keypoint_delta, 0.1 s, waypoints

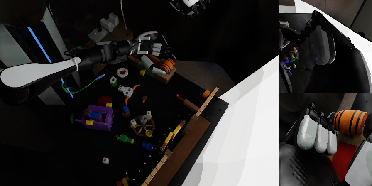R 107 581 438, 63 63 -46, -59 0 -80, 56, tips 37 112 72, 39 32 78, 24 75 5, 40 72 -8, 55 71 -20. L 136 428 547, -18 98 10, 73 20 -65, 0, tips 20 -84 76, 18 -57 77, 14 -73 18, 31 -74 7, 48 -74 -3. Camera 665, 0 88 48, 100 0 0

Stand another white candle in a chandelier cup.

R489468499502502505495502495t500499500i500501500 L500500500t500500500m500500500
